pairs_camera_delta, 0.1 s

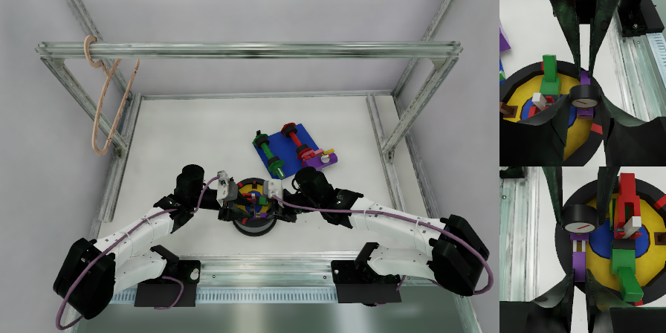R 56 143 871, -85 23 48, 5 -87 50, 13. L -1 126 850, 98 13 12, -5 86 -51, 32. Camera 969, -4 -51 -86

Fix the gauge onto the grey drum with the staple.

R: position x=-8 y=-1 z=+1 rotation rx=-0.2 ry=+0.1 rz=+0.4 grip=-13 | L: position x=-5 y=+16 z=+16 rotation rx=-4.0 ry=-2.8 rz=+1.3 grip=-14
